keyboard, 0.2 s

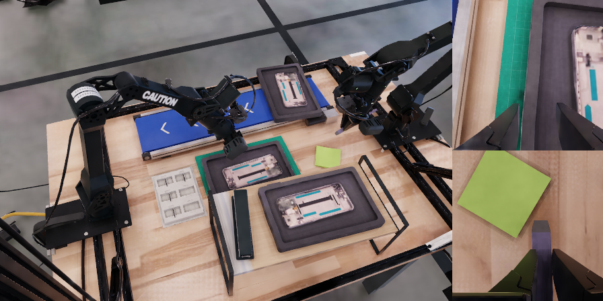R 355 798 688, -24 97 -7, -32 -1 95, 9. L 34 815 646, 52 84 15, 36 -5 -93, 23. Camera 894, 0 80 60, 100 0 0

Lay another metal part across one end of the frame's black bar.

R> x9 L> a13 f5 s7 k5 q6 j2
